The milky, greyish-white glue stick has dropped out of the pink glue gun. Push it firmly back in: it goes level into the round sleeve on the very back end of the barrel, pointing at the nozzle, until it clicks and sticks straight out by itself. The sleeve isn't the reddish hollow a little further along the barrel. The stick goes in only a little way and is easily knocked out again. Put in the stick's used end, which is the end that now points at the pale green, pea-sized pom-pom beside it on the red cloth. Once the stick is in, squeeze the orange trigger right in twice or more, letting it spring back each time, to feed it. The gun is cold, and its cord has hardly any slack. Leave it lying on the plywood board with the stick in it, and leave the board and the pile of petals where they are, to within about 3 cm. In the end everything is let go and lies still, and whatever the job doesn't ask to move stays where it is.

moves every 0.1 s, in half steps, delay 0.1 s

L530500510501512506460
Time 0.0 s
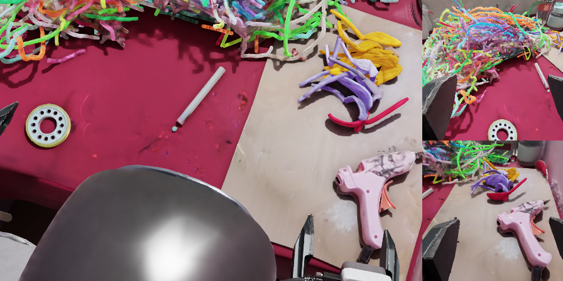C576 R539666266518530594598502481080e521633181 L443644302565524572574500433080e434654235

L558500518505526513460
L559500520505526513466
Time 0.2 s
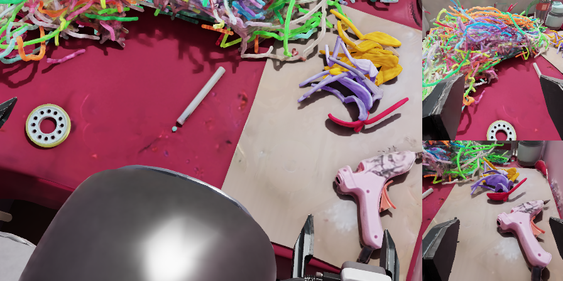C576 R539666266518530594598502481080e521633181 L445645303567525570572501430056e434654236

L562504516504530516485e471484519
L566506516503534519495e463478525
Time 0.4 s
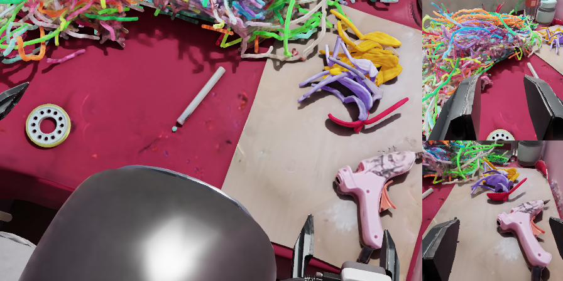C576 R539666266518530594598502481080e521633181 L450645305571528564566505425035e432654239

L577508511502542521500
L574510510501542520500
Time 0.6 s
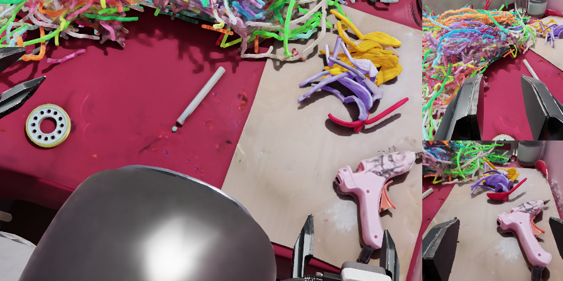C576 R539666266518530594598502481080e521633181 L456645306576533556556510418032e429652241

L566512507502542521500
L557516507501540524500
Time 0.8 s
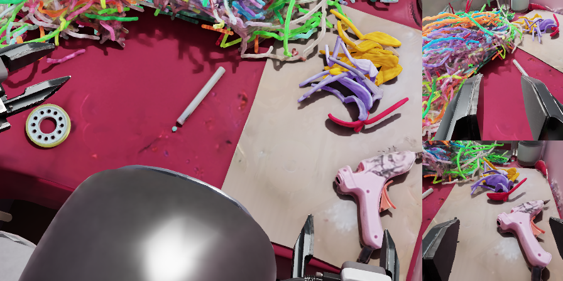C576 R539666266518530594598502481080e521633181 L463646307581537546544514411032e426650246

L553518503501540524500
L550518502501540524500
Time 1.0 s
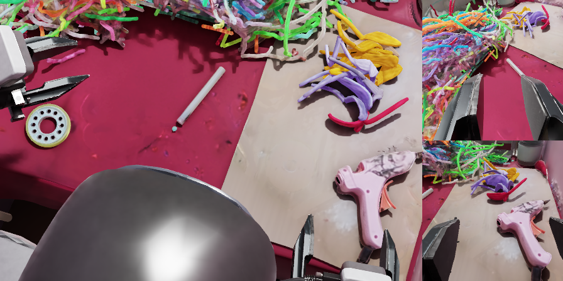C576 R539666266518530594598502481080e521633181 L468647308583543536532517407032e425648251

L547520499501540524500e480464555
L544522498501540524500e484460553
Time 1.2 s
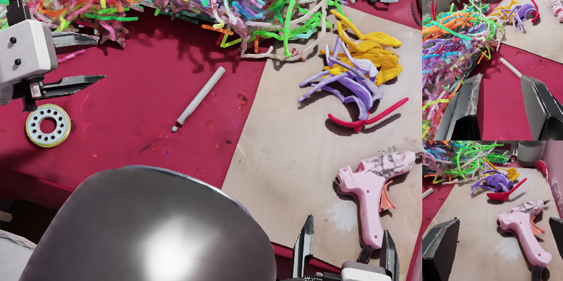C576 R539666266518530594598502481080e521633181 L472648308583549526519520404032e423646256

L541520497503542523500
L541516497505540520500
